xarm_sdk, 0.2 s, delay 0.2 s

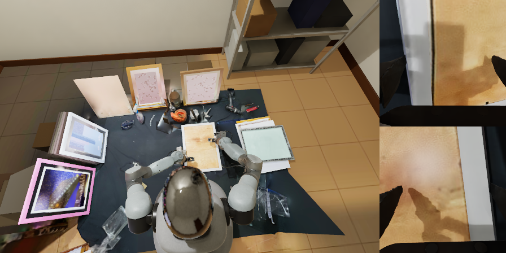R 545 -252 22, 41 19 -89, -9 -96 -25, 92. L 352 -3 26, 5 -30 -95, 0 -95 30, 92. Camera 60 -11 1523, 39 -2 -92, -7 -100 -1
right.set_servo_cartesian([545.0, -251.9, 21.5, -164.2, -22.3, -11.4])
right.set_gripper_position(850)
left.set_servo_cartesian([352.0, -3.0, 25.6, 162.6, -3.0, 0.9])
left.set_gripper_position(850)

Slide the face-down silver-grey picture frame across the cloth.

right.set_servo_cartesian([565.1, -271.5, 23.5, -162.9, -26.4, -10.8])
left.set_servo_cartesian([328.0, -63.5, 33.0, 158.3, 0.3, 4.0])
left.set_gripper_position(848)
